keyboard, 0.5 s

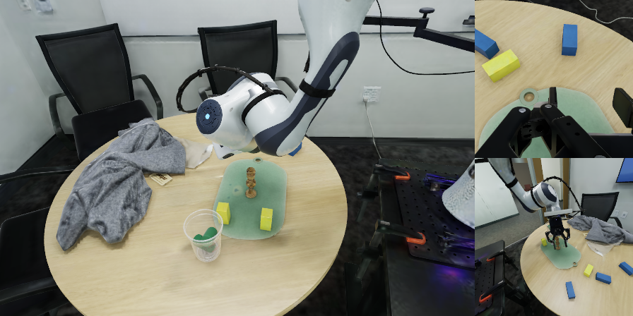R 82 522 678, 44 68 59, 81 -1 -59, 60. Camera 651, -2 64 77, 100 3 0

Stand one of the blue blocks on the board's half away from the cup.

> d34 f16 w47 k1 e1 j1 x1
